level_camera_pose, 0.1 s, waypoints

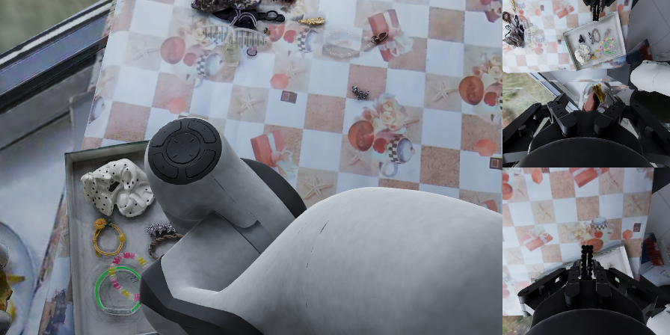R -52 853 213, 3 100 1, -22 1 -98, 25. L -334 624 300, -1 100 3, -18 2 -98, 85. Camera 952, 0 94 35, 100 0 0
R487713303503600501478501402025 L417656325499600503482502402085

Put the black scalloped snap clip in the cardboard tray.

R466721310500600500488500401000
